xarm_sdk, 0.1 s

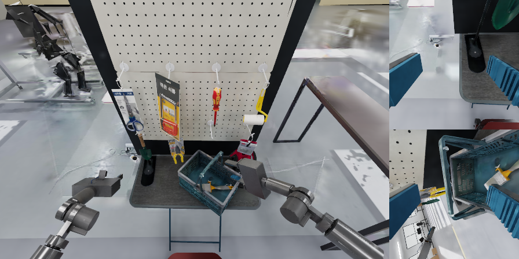R 462 -164 303, 63 55 -55, -41 -35 -84, 74. L 460 387 252, 74 3 -67, 1 -100 -4, 74. Base. Camera 58 0 968, 71 0 -71, 0 -100 0
right.set_servo_cartesian([462.3, -164.4, 302.9, -123.1, 0.3, -48.9])
right.set_gripper_position(850)
left.set_servo_cartesian([460.0, 387.2, 252.3, -176.4, -47.8, -2.3])
left.set_gripper_position(850)
base.move(0.0, 0.0, 0.0)

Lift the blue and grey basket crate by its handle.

right.set_servo_cartesian([467.3, -161.2, 305.4, -120.1, 0.3, -48.8])
left.set_servo_cartesian([459.9, 385.4, 252.1, -176.9, -47.9, -2.1])
